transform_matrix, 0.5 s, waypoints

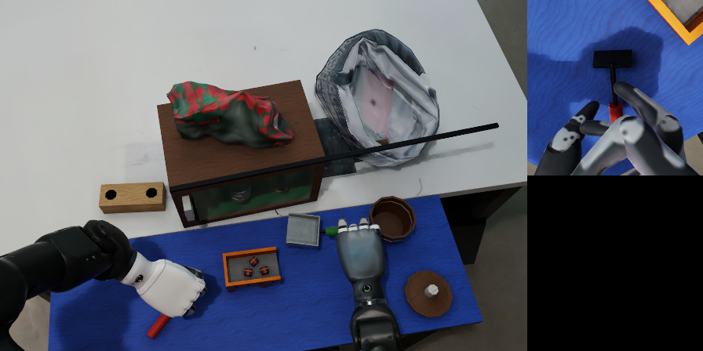R 471 -159 55, 62 39 -68, 69 15 71, 15, tips -74 91 151, -80 131 160, -83 101 130, -110 121 131, -97 103 84. L 386 163 45, 2 16 -99, -73 -68 -12, 32, tips 65 95 155, 69 148 160, 74 111 130, 101 133 132, 88 112 84. Camera 140 38 957, 46 -5 -89, -11 -99 0
right matrix: -0.381 0.687 0.619 0.471 0.908 0.151 0.391 -0.159 0.175 0.711 -0.681 0.055; gripper: 0.015; thumb: -0.074 0.091 0.151; index: -0.080 0.131 0.160; middle: -0.083 0.101 0.130; ring: -0.110 0.121 0.131; little: -0.097 0.103 0.084
left matrix: 0.688 -0.725 0.018 0.386 -0.718 -0.677 0.162 0.163 -0.105 -0.124 -0.987 0.045; gripper: 0.032; thumb: 0.065 0.095 0.155; index: 0.069 0.148 0.160; middle: 0.074 0.111 0.130; ring: 0.101 0.133 0.132; little: 0.088 0.112 0.084

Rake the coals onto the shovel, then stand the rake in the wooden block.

right matrix: -0.528 0.646 0.551 0.446 0.839 0.296 0.457 -0.149 0.133 0.703 -0.698 0.044; gripper: 0.000; thumb: -0.074 0.091 0.150; index: -0.080 0.131 0.159
left matrix: 0.670 -0.729 -0.140 0.377 -0.706 -0.684 0.186 0.177 -0.231 -0.026 -0.973 0.037; gripper: 0.031; thumb: 0.065 0.094 0.155
